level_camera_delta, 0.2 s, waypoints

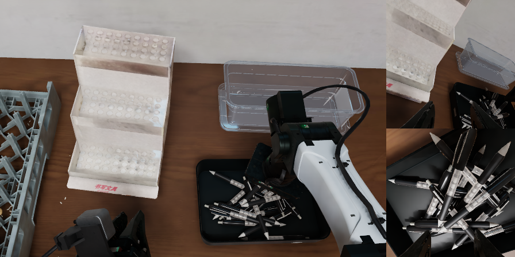R 211 754 371, 0 98 22, 92 8 -39, 34. L -36 677 256, 23 21 95, 85 -52 -9, 29. Camera 879, 8 84 54, 100 -9 0

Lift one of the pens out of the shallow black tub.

R492530522492536504499 L532521506485492438499
